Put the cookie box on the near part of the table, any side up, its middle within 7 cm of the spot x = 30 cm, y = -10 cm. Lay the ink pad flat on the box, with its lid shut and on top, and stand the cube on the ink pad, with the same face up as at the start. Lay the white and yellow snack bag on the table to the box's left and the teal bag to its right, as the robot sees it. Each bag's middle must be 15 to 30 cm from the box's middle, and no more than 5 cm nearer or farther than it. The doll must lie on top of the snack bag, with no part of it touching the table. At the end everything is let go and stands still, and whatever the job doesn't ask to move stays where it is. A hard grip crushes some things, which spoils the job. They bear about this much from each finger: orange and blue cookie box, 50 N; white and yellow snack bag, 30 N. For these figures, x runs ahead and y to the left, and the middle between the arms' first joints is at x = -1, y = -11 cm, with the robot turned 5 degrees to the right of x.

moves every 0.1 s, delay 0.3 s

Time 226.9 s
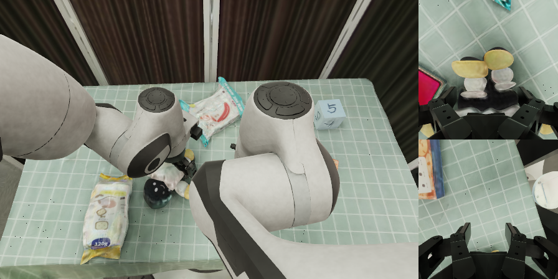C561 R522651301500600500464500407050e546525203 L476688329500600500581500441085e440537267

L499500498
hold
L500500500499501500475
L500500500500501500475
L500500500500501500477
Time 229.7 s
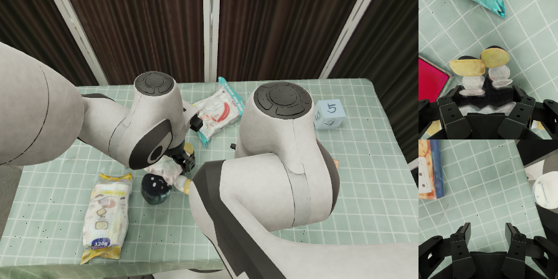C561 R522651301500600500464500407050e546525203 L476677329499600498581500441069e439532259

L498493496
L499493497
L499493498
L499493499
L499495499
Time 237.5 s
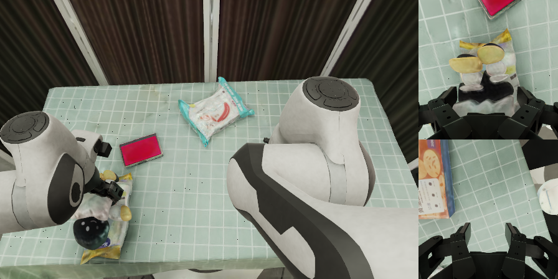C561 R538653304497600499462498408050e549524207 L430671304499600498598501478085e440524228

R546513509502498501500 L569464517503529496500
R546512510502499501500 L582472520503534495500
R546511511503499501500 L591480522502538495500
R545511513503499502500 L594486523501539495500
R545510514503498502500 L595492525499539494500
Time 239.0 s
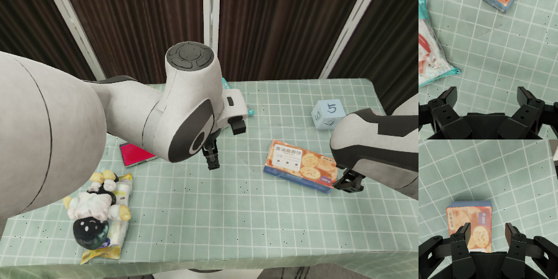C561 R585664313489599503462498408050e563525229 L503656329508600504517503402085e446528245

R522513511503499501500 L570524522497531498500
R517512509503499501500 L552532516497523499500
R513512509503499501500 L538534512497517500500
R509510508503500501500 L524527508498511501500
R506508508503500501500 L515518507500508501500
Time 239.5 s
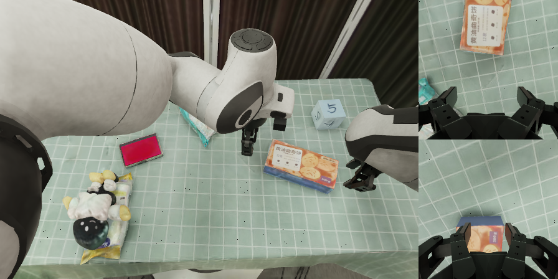C561 R594669315488599502463498407050e568527236 L531662339513599499475502403085e451539267

R504504507504500501500 L510504506501506501500
R503501507504500501500 L509493506502505501500
R503499506504500501500 L508486505502504501500
R502498506504500501500 L508484505503504501500
R502498506504500501500 L508485503502504501500
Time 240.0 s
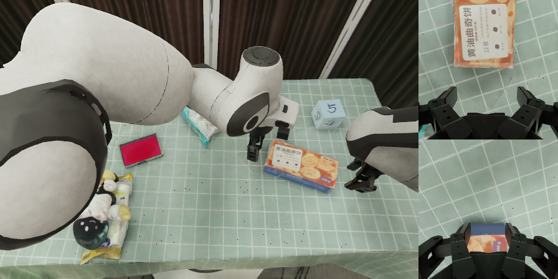C561 R596673316488599502463497407050e571528240 L536676340513599494466498406085e455550279

R502498506504500501500 L507486502502504501500
R502498505503500500500 L505487501502503501500
R501499503 L502489500
R499499503 L498492498
R497499502 L495494498
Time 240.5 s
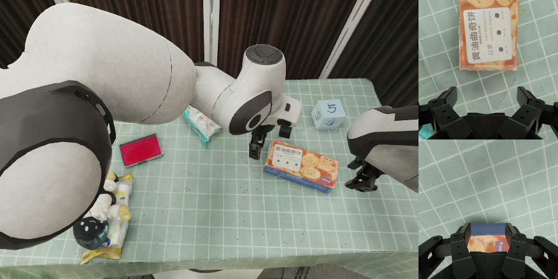C561 R597673317487599504463499407050e571529240 L538675342514599495464500407085e455550279

R498500501 L495497498
L497499498
L498501496
L499502496
L500502496
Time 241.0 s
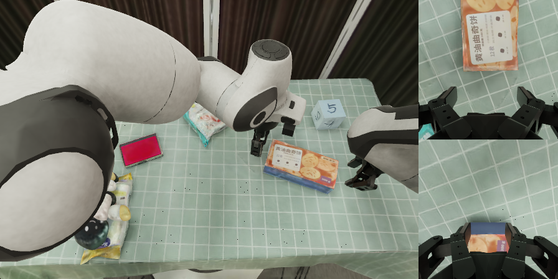C561 R596673318487599505463500407050e571529240 L539672342512599496462501407085e456549277

L500501497
hold
hold
hold
hold
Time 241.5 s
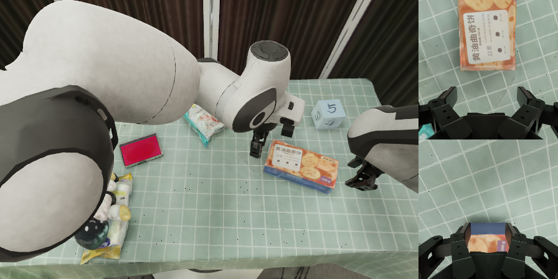C561 R597673318487599505463500407050e571529240 L538673341512599495463500407085e456549277

hold
hold
hold
hold
hold
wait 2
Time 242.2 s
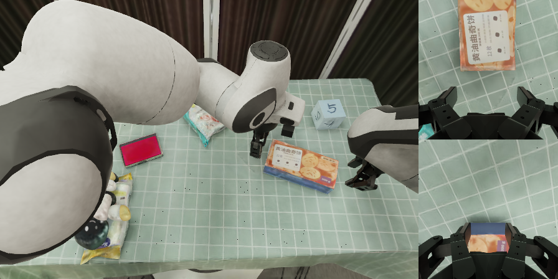C561 R597673318487599505463500407050e571529240 L538673341512599496463500407085e456548277

R500506500 L500506501500500500465
R500512501 L501512501500500500465
R500521501 L502521500500500500467
R498528502 L503530501500499500482
R497530502 L505535502
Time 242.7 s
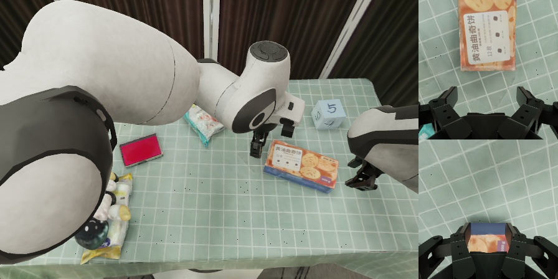C561 R597673318487599505463500407050e571529241 L538673341512599496463501407076e456549277

R496530503 L507538503
R495525505 L509535503
R495520506 L510531504
R495513507 L511524505
R495508507 L511519506
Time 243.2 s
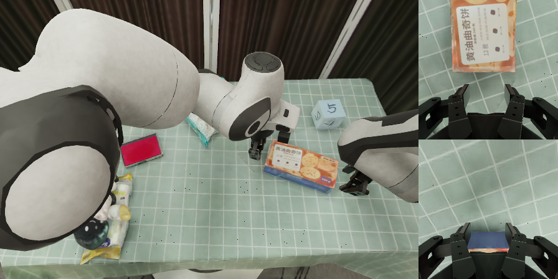C561 R596683317488599505463500407050e574532247 L538679340514599495464500407050e457551279

R495503507 L512514507
R494500507 L513512508
R493498507 L514510507
R491497507 L515510507
R489498508 L515510506
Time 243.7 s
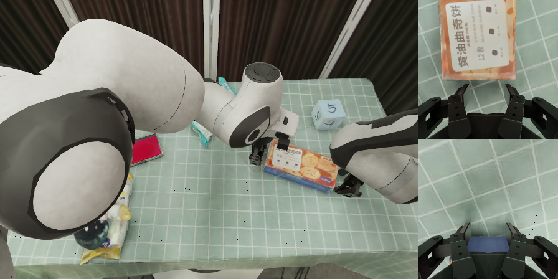C561 R595688318487599504463499407050e576535252 L539684338514599494463500407050e458553281

R488498508 L515511505
R488498508 L515511505
R488498508 L516511505
R489497507 L516510505
R489496507 L515509505
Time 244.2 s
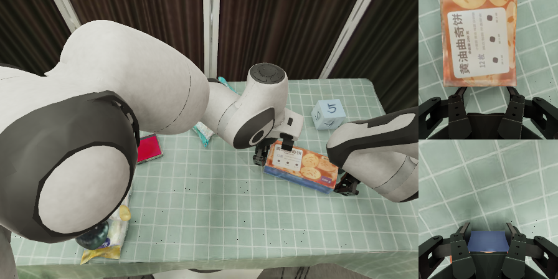C561 R593687319487599504464500407050e576535252 L541684337515599494463500407050e459554280

R489493507 L515506504
R489489507 L514502504
R489482507 L514495504
R489474506 L514488503
R489466505 L513479502
R488459503 L513472500
R488458502 L512470498
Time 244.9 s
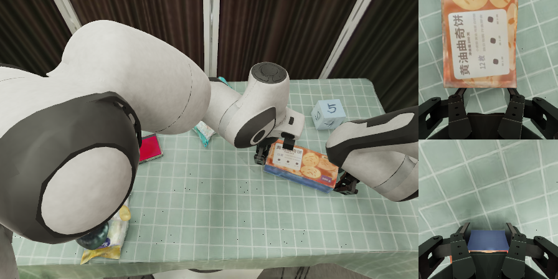C561 R593687320488599505464500407050e575534252 L542683338515599495463501407050e460553280

R488460500 L512471497
R487470499 L511480495
R487479497 L512489494
R487487496 L512496492
R487491496 L512499492
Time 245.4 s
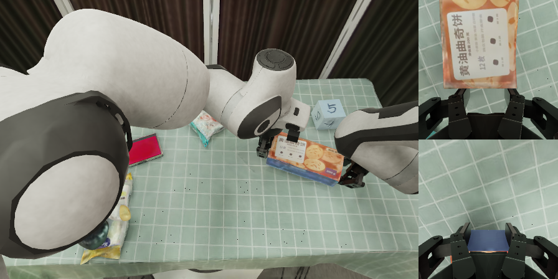C561 R593677321487599507463501407050e572531246 L542675340513599497463502407050e459550278

R488492496 L512500492
R488491496 L512500492
R488491496 L512499492
R488491496 L512499492
R482491495 L508500490
R476491494 L504500487
R466491491498498499500 L494500483498498500500
R457490488498497499500 L485498479498497500500
R448489485499497499500 L476497475499497500500
R443489483500497499500 L471495473500497499500
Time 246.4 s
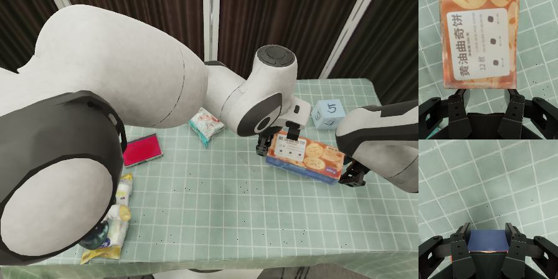C561 R591676321486599506463501407050e571530244 L541674340512599497463501407050e458549276

R448488485 L476494475
R447488484501498499500 L475494474500498498500
R446489483 L475494475
R447489484501499500500 L475495476501499498500
R444490483501498500500 L473495475
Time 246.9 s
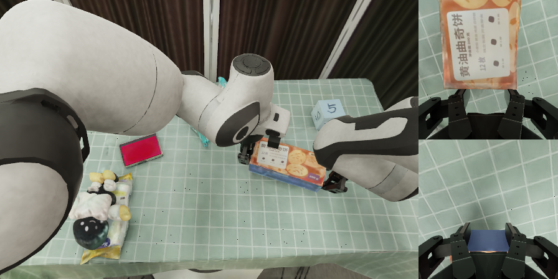C561 R579676316486599504466499406050e567528241 L528675334511599495466499406050e452543272

R443490483 L472495475501499498500
R445490483 L474494476
R445490483501498499500 L474494476501499498500
R444489483 L474494476502499499500
R447489484502498499500 L476494477502499499500
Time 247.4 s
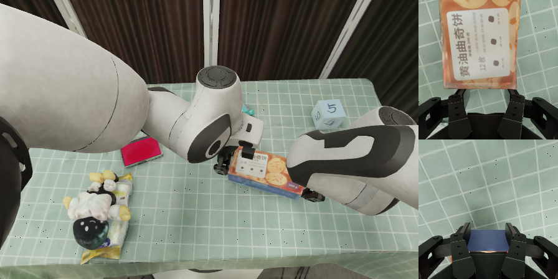C561 R564676311486599503469498405050e562527237 L512675327512599495469499405050e446537265

R446490483 L475495477
R445491483502498500500 L475495477502499499500
R447492484 L477496479
R447495484 L476499479502499499500
R446497485502499500500 L476501480
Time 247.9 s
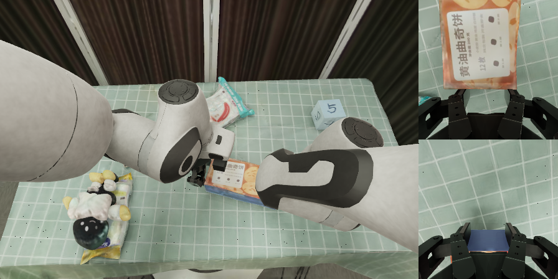C561 R548677305486599502472498404050e557526233 L496675319512599495472499404050e442531256

R450498486502499500500 L480502481
R454503487 L483507483501500499500
R459507489501499500500 L488509486
R464510491 L493510489
R472510494 L501507493
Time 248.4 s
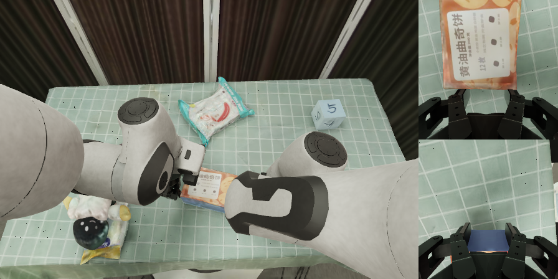C561 R533678299486599502474499403050e553526232 L480677312513599497476500403050e441528248

R477512497 L506509496
R481512498 L510510499
R483512500 L511511500
R483510500 L511513501
R483509501 L512514501
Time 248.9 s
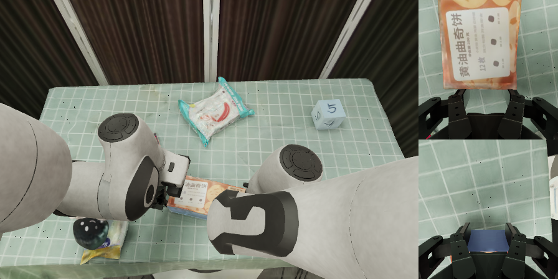C561 R525681295487599503476499403050e551527235 L472681307512599498477500403050e440528247

R485508502 L513516502499502498500e498510526
R487508502 L514517502499502498500
R489509502 L516517502499502498500
R490507502 L517515502498503498500
R489504502 L517513502498503498500
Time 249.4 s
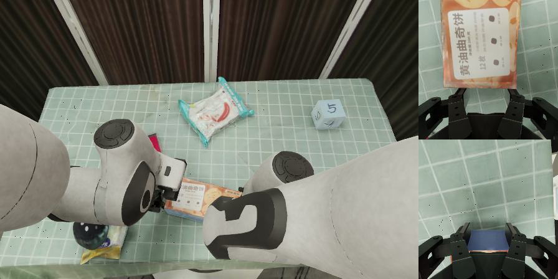C561 R523685295487599503476499403050e550528241 L470683307511599499478501403050e440528249

R489501502 L517511502498503498500
R489500502 L517510502498503498500
R489500502 L517509502498503498500
R490500502 L517509502498503498500
R490500502 L516509502498502498500
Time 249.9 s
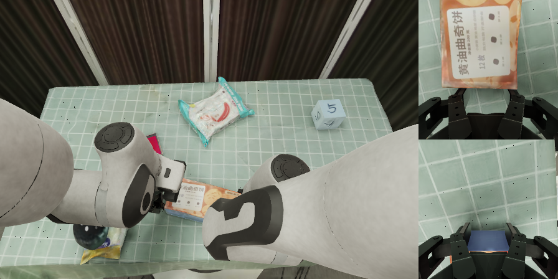C561 R523687294487599503476500403050e550529244 L470685307512599499478502403050e440529252

R490500502 L516508502
R491500502 L516507500
R491500502 L515507500
R491500502 L515506500
R491500502 L515506500
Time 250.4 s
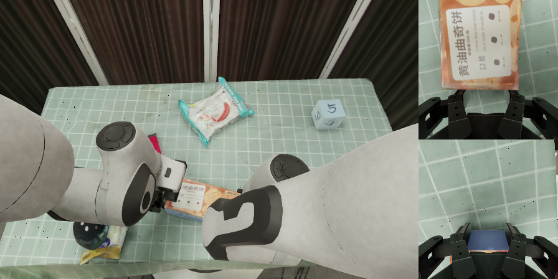C561 R523687295487599503475500403050e550530244 L470685307512599499476502403050e439529253

R497500500 L508504501
R503500499 L500503502
R508499497 L494501503
R514499496 L488500504
R516498496 L487498504
R518497496 L488497503
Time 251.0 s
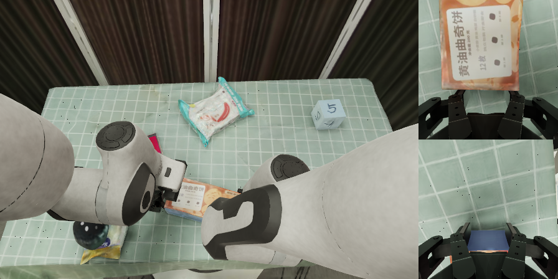C561 R523687294487599503474499404050e550530244 L470686308512599499476502403050e439530253

R516492496 L492488500
R514487495 L497480499
R511477495 L498463498
R510468495 L497447499
R507458499 L492436502499495503500
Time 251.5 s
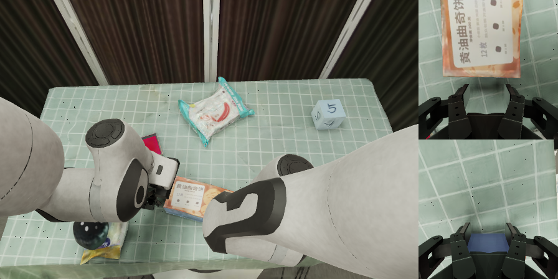C561 R524687295485599503473499404050e551529243 L467685309513599499475502403050e438529252

R504453502499499498500 L487431503499490505500
R497454508498500497500 L482439506499481507500
R492457513497501497500 L479448508497473508500
R484465522495502496500 L476462511495465508500
R479473527493503496500 L474472513492460508500
